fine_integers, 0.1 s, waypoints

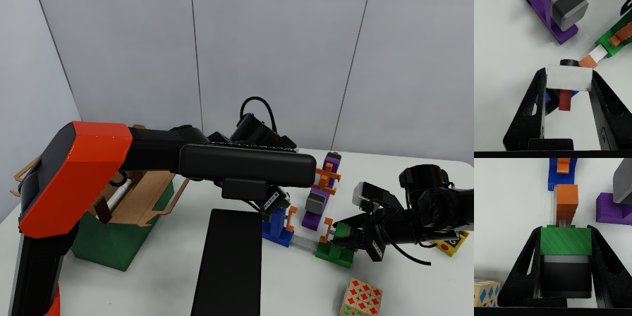R 266 -193 78, 24 77 -59, 96 -26 5, 36. L 299 -60 130, 39 -57 -72, -82 -58 1, 34. Camera -154 -37 593, 77 10 -63, 13 -99 0
26560,-19271,7816,-19036,-14934,-10036,3611,29881,-6017,12994,23391,-12026,9272,3408

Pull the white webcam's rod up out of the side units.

26502,-19457,7810,-19105,-14825,-9989,5800,29863,-6053,12940,23422,-12057,9221,0
